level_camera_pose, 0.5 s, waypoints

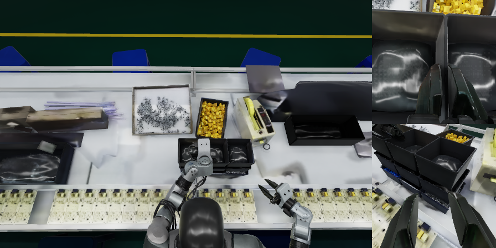R 331 898 203, -57 35 74, 79 1 61, 32. L 92 946 362, 5 73 68, 100 -7 0, 6. Camera 1131, 1 88 47, 100 -1 0
R583724301443535574579501561032 L523737340505573568600493500006

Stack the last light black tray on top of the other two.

L524736340505572569600494499000
